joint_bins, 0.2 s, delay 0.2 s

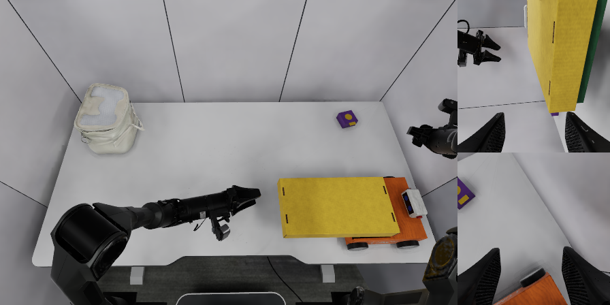R joints -27 94 -81 -1 46 1, 388 -513 234, 51 -27 -82, -47 -88 0, 49. L joints -35 108 -40 48 -63 73, 260 -50 157, 23 -96 -14, -3 14 -99, 49. Camera 10 19 856, 49 -1 -87, -1 -100 0

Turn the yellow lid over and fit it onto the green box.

128 128 128 128 128 128 128 129 129 127 130 127 126 124
